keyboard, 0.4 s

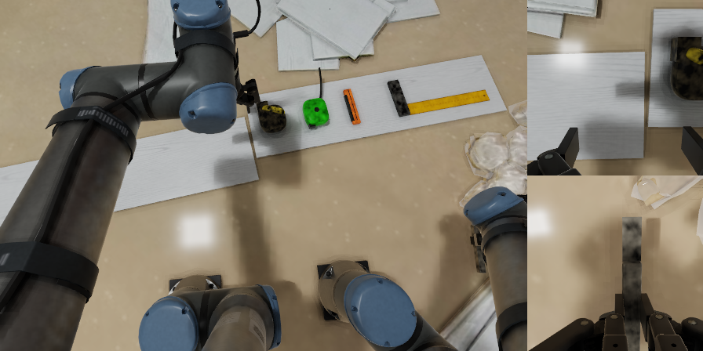R 557 698 0, 0 100 0, 100 0 -5, 16. L -83 589 304, 0 100 0, 98 0 21, 87. Camera 761, 0 97 24, 100 0 0

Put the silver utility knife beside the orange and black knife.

R> a16 w30 q1 x16
